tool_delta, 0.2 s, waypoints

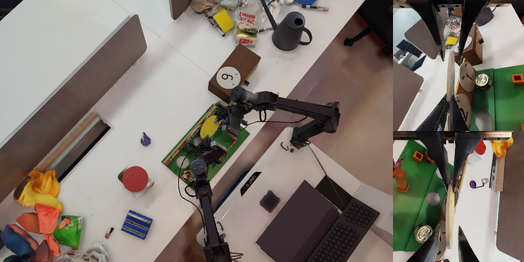R 90 1271 350, -66 71 -25, -75 -58 33, 24. L 47 1291 290, 20 28 94, 73 59 -33, 4. Camera 1498, 0 97 24, 100 0 0

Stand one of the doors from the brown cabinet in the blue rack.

R499502498499500500501 L500500500501500499496
